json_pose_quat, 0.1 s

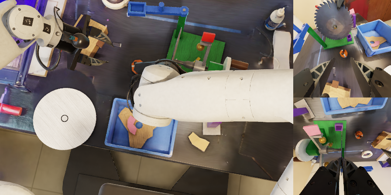R 403 -5 195, 53 -6 -85, 11 99 -1, 2. L 437 167 129, 8 -75 -66, -96 12 -26, 49. Camera 107 1 1068, 23 4 -97, 18 -98 0
{"right": {"position": [0.403, -0.005, 0.195], "rotation": [0.277, 0.051, 0.959, -0.018], "gripper": 0.002}, "left": {"position": [0.437, 0.167, 0.129], "rotation": [0.216, 0.563, -0.717, 0.350], "gripper": 0.049}}

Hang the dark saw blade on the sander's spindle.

{"right": {"position": [0.402, -0.009, 0.195], "rotation": [0.276, 0.050, 0.960, -0.017], "gripper": 0.000}, "left": {"gripper": 0.050}}
